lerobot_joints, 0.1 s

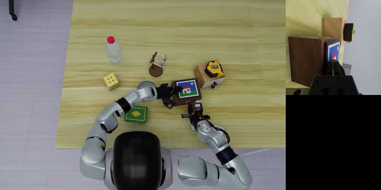R joints 16 -67 6 -37 74 28 -26, 268 -199 60, 81 16 -57, -19 98 1, 5. L joints -57 2 -56 40 44 -22 -13, 335 -154 86, 33 -88 -33, 11 -31 94, 0. Camera -32 7 975, 35 0 -94, 4 -100 2
{"right_j1.pos": 16.4, "right_j2.pos": -66.6, "right_j3.pos": 6.0, "right_j4.pos": -37.3, "right_j5.pos": 73.7, "right_j6.pos": 28.4, "right_j7.pos": -25.6, "right_grip.pos": 6, "left_j1.pos": -56.7, "left_j2.pos": 2.0, "left_j3.pos": -55.7, "left_j4.pos": 39.5, "left_j5.pos": 44.3, "left_j6.pos": -21.5, "left_j7.pos": -13.0, "left_grip.pos": 0}

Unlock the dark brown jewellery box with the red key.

{"right_j1.pos": 12.9, "right_j2.pos": -65.8, "right_j3.pos": 7.8, "right_j4.pos": -35.4, "right_j5.pos": 74.1, "right_j6.pos": 29.8, "right_j7.pos": -25.8, "right_grip.pos": 0, "left_j1.pos": -56.2, "left_j2.pos": 2.1, "left_j3.pos": -56.3, "left_j4.pos": 39.7, "left_j5.pos": 44.2, "left_j6.pos": -21.6, "left_j7.pos": -14.4, "left_grip.pos": 0}
